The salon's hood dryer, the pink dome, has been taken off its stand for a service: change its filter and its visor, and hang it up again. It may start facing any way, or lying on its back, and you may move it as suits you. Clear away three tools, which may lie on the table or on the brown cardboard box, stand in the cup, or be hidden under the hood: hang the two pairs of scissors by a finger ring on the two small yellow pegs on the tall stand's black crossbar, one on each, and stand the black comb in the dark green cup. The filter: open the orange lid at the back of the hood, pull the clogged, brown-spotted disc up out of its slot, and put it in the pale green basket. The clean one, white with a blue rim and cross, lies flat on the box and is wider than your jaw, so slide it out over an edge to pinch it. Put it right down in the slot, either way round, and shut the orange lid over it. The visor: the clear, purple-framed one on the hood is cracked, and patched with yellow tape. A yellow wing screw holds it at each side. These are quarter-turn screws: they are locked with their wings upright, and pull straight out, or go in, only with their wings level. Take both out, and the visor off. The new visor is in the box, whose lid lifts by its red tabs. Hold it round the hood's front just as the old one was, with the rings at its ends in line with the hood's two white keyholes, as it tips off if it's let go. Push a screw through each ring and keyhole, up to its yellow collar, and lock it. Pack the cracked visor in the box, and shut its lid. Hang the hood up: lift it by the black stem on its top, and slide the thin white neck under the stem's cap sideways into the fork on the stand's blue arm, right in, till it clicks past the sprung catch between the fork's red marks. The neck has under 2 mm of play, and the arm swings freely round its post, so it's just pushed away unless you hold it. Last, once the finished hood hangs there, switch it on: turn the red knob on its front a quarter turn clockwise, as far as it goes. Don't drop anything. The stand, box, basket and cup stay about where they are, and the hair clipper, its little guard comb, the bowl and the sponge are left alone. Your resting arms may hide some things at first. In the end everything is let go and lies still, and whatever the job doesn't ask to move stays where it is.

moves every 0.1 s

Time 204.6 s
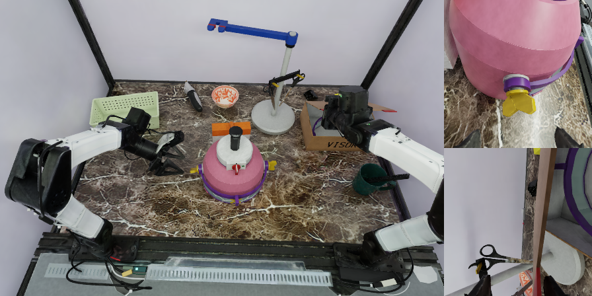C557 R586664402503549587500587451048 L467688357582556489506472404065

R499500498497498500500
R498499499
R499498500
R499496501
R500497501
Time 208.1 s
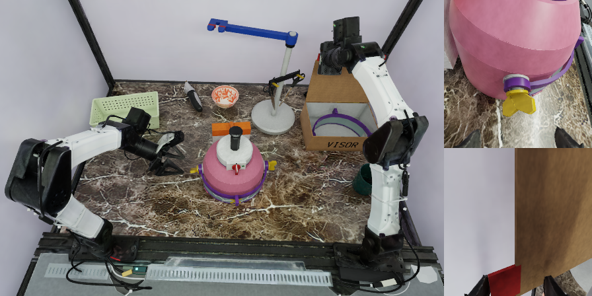C557 R587651442502564577499577436048 L467688357582556489506472404065

R502458466505500500500
R500466475505500500500
R498482483
R497492492
R496498495
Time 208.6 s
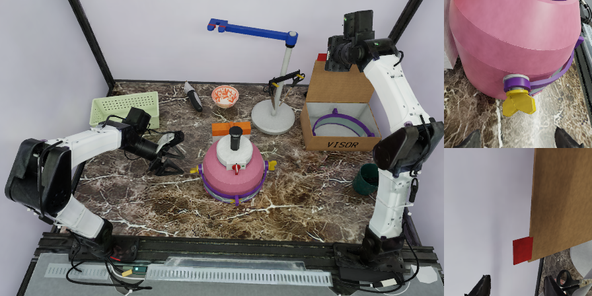C557 R588641436501561579498579439048 L467688357582556489506472404065

R496498495
R496498495
R497498495
R499494496
R502490497
R503488498
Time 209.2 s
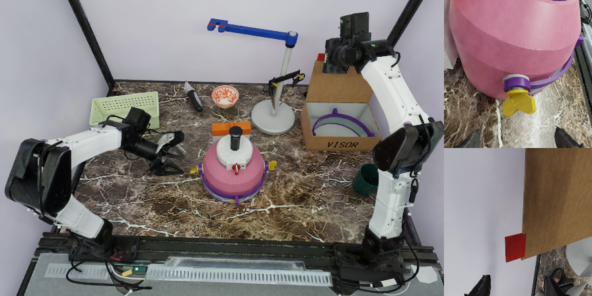C557 R587642435502562579499579438048 L467688357582556489506472404065

R502492499
R501497501
R500502503
R500504503
R500504503
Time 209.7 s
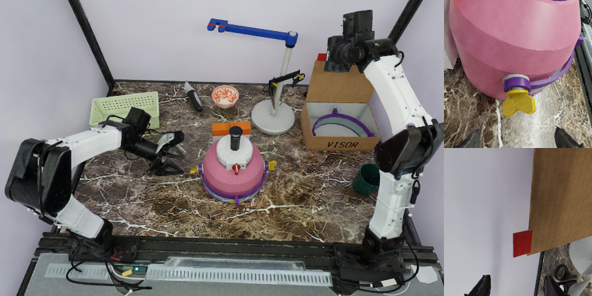C557 R587640434502560580499580440048 L467688357582556489506472404065

R500504503
R500504502
R500504502
R500505502
R500505502
R499504501
R499504501
R499504501
R500504501
R500504501
R498507497498496497500
R496509494497492495500
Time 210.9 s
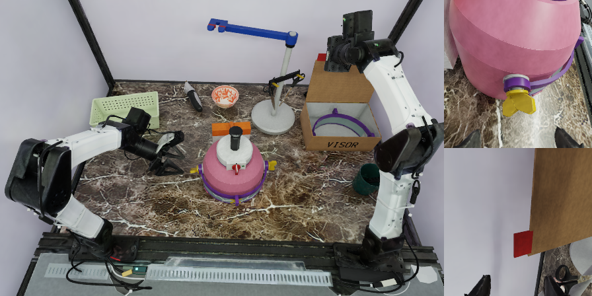C557 R587640434502560580499580440048 L467688357582556489506472404065

R494513487497485491500
R492509481498480489500
R491502474501475488505
R491488472505473488505
R491480472508471489505
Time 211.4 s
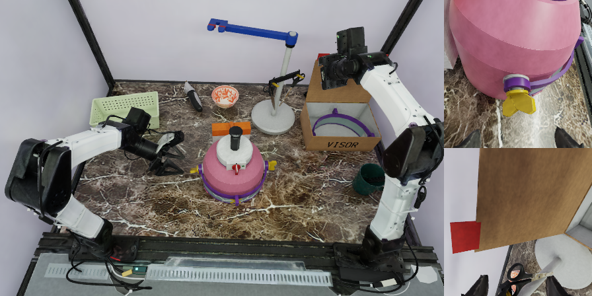C557 R584654427493569572524571434052 L467688357582556489506472404065

R491481474510470489500
R491487475510470488500
R490494475510470488500
R490494475511470488500
R489492475513470489500
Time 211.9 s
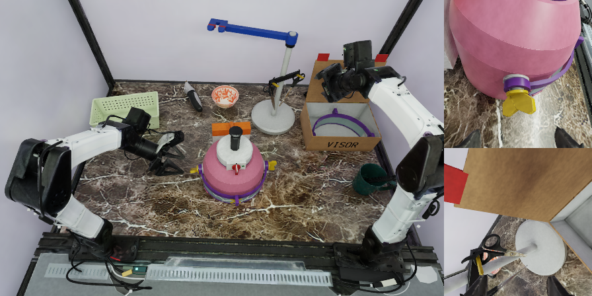C557 R581658418479569569553567448053 L467688357582556489506472404065

R490490475515470490500
R489489476516470490500
R489490476518470490505
R489491477518470490505
R489492476519471490500
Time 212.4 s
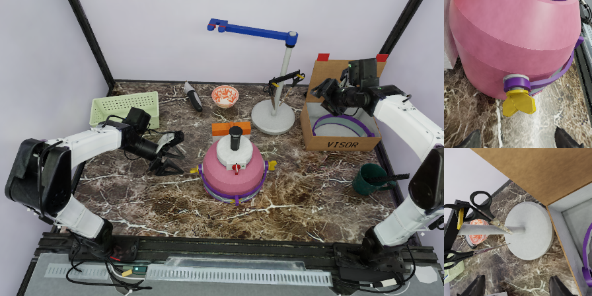C557 R579663409467567567572564472058 L467688357582556489506472404065

R489491477520471491500
R488492476522471491500
R488492476522472492500
R488492477523472492500
R488491477524473492500
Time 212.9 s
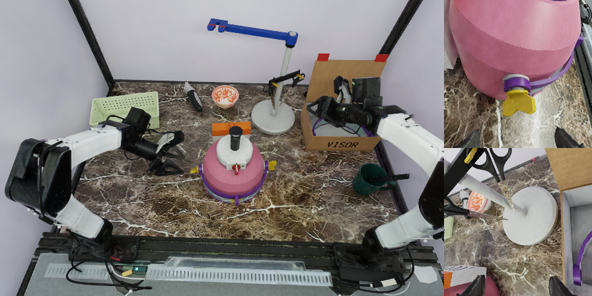C557 R576669399453561564583556508058 L467688357582556489506472404065

R488491477525473492500
R488492477526473492500
R488492477526473492505
R489492478527474492505
R489493477527475493505
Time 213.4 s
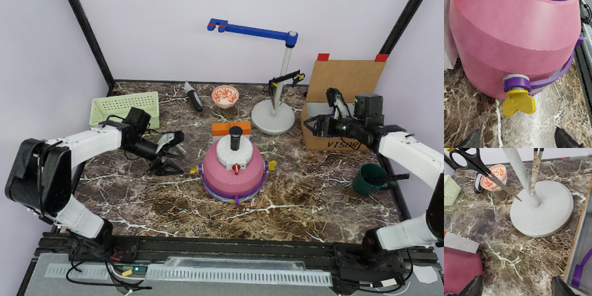C557 R573674390442554561581541541062 L467688357582556489506472404065

R488493477528475493500
R488493477528475493500
R488492477529476493500
R489493477529476493500
R489493476529477493500
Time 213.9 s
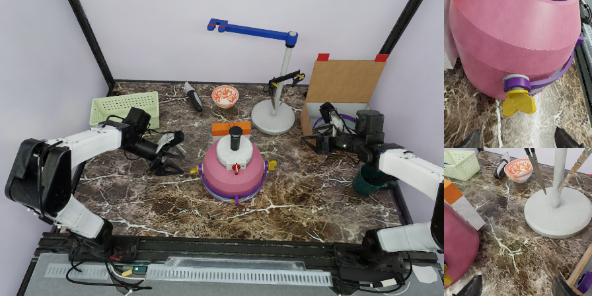C557 R570679381432546557571520567063 L467688357582556489506472404065

R489494477530477493500
R488494476530477494500
R488495476530478494500
R489495477530478494500
R489494477531479494500
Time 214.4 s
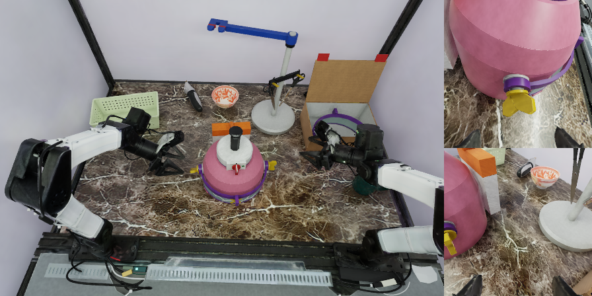C557 R567683373425540553556496582063 L467688357582556489506472404065

R488494477531479494500
R488495476531479494500
R487495477531479494500
R487495477531479494500
R487497477531480495500
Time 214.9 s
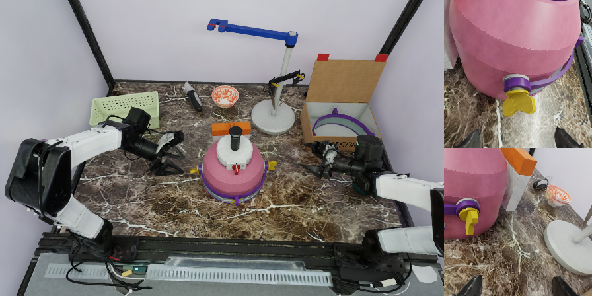C557 R565686366418532548536463586063 L467688357582556489506472404065

R486498477531480495500
R484501477530480494500
R483500479530480494500
R483500481530480494500
R483500483530481495500
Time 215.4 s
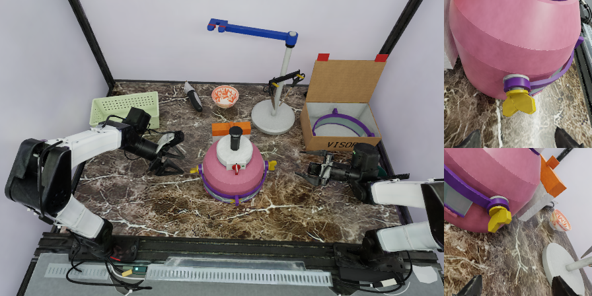C557 R561689360413527541516436575063 L467688357582556489506472404065

R483500484529482495500
R484499486527483496500
R484497488526484496500
R486496491521487497500
R486497492518488498500
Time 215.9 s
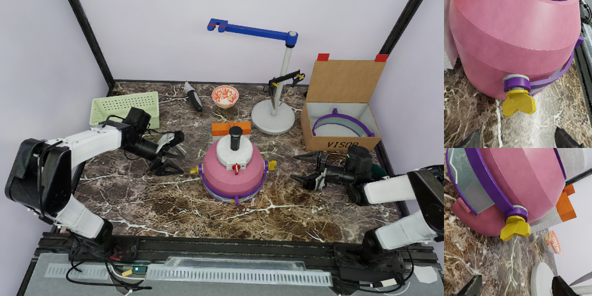C557 R556691358410524535501418558063 L467688357582556489506472404065

R485496494512491499500
R485497496508493500500
R485496498505495501500
R487495502504497501500
R488495505503498501500
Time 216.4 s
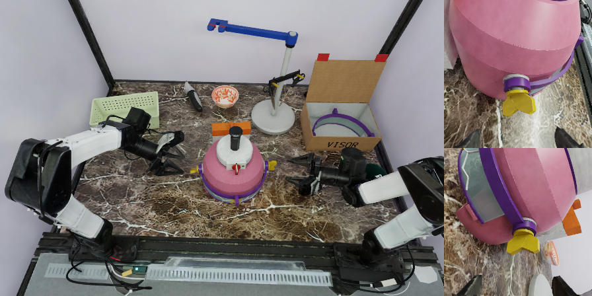C557 R552693356408523531495414551063 L467688357582556489506472404065

R487494506503499501500
R487493507503499502500
R490493506
R493492506
R495490506
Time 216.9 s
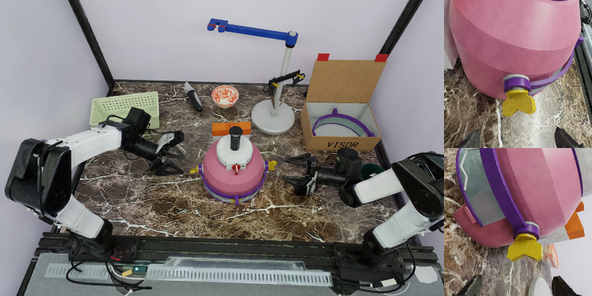C557 R550693357408523531495413549063 L467688357582556489506472404065

R495490505
R495492504
R495492503
R496493502
R498496501
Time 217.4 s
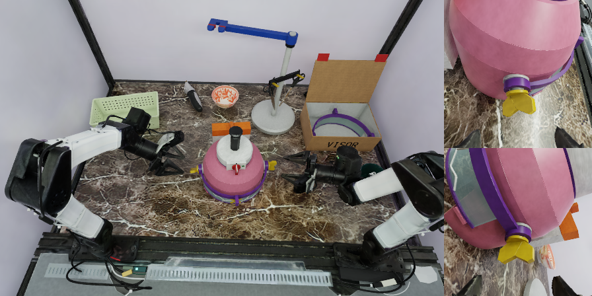C557 R549692358408521531496412548063 L467688357582556489506472404065

R499498499
hold
hold
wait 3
R494501500502499500500 L503502499496500499500
R488502502505499500500 L505503499492499499500
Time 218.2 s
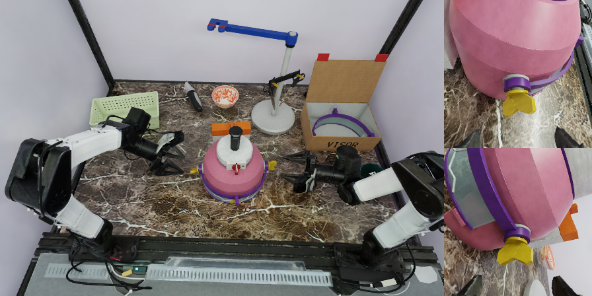C557 R548691358407521530496412548063 L467688357582556488506471405065

R483504504509500501500 L509506499485499498500
R482505509511502501500 L512506499481499497500
R484503512513504501500 L514505498478500497500
R486498514515505502500 L513503496479500496500
R489495514514505502500 L511500496482500497500
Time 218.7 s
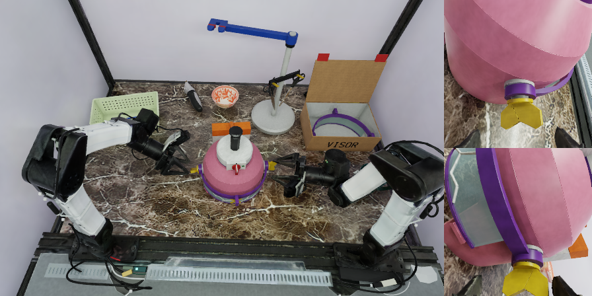C557 R540695358406518529495409541063 L471692357583552477506452413065

R495495512511505502500 L510499495483499497500
R499495510508505501500 L509499496484499497500
R502495509507504500500 L510500496483499497500
R502498507505504500500 L510501496483500497500
R502499506504503499500 L510501496483500497500
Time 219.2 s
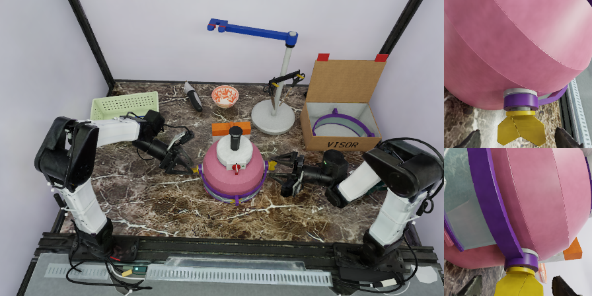C557 R539694359406516531496407537063 L474694356583547471506439421065

R502499506504503499500 L507499496486500497500
R502500505503503499500 L504498496490499497500
R501500504503502500500 L502496497494499498500
R501500503502501500471 L502496497496500498500
R500501501501500500471 L501497498497500499500
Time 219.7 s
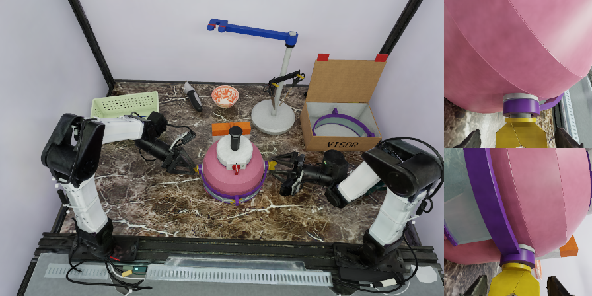C557 R539693361407515534497406533054 L475694356584543467506432427065

R500501500500500500480 L501497498
R500501500499500500493 L501497498
R500500500499500500493 L501498499
R500500500499500500493
R500500500495500500490
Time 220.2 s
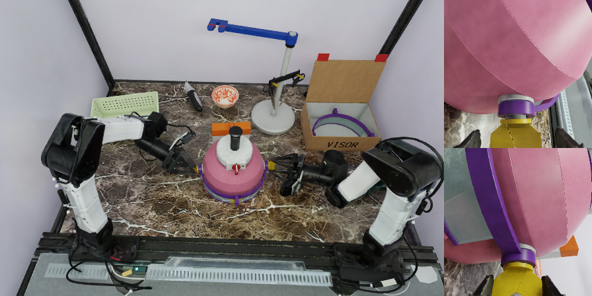C557 R539693361407515534497406533042 L475693355584541466505430429065

R500501500491500499490
R500501500483500499490 L500501500500500500469
R500501499476500498490 L500501500500500500469
R501502498471500498490 L500500500500500500479
R500503496468499497490 L500500500501500500492
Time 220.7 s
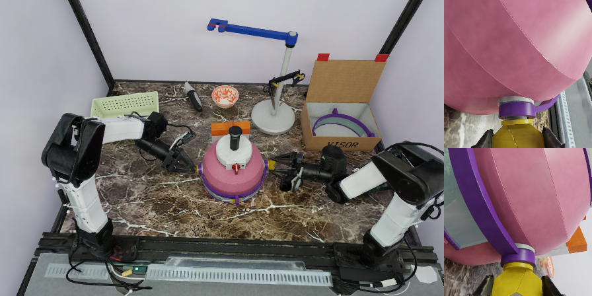C557 R539693361408522532496412548042 L475694355584541465505429429042

R500503495467499498490 L500500500501500500493
R500503495466499498490 L500501500501500500493
R501503493465498498490
R501503492465498498490
R501503491465498498490
